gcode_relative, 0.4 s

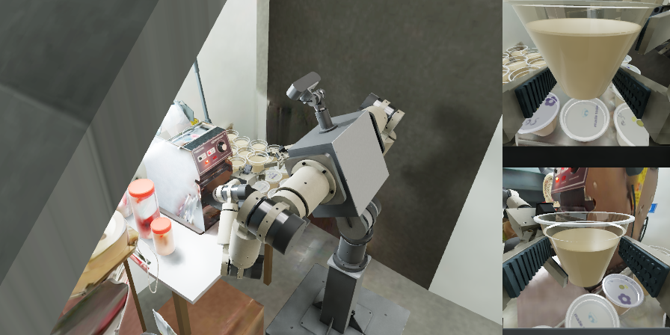R 352 -49 230, 60 80 -8, 80 -60 1, 70. L 362 -31 191, 16 -95 -26, -99 -17 0, 60. Camera -393 1072 1117, 48 -67 -56, -81 -58 0

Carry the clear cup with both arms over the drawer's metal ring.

T1 G91 G1 X-7.8 Y22.1 Z2.1 A0.2 B-0.2 C-1.3 S67.5
T2 G91 G1 X-6.8 Y21.7 Z1.7 A0.4 B-0.2 C-1.8 S49.1
